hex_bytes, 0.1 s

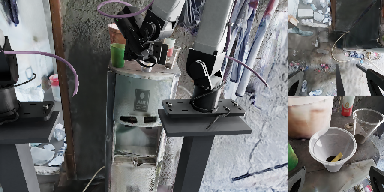R 28 203 717, 17 42 89, 98 1 -19, 89. L -370 -21 641, -5 88 47, 99 -2 15, 90. Camera 279, 3 46 89, 100 -7 0

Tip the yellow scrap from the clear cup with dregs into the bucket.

7E981C8797EC7F37F1007800800800800800800000
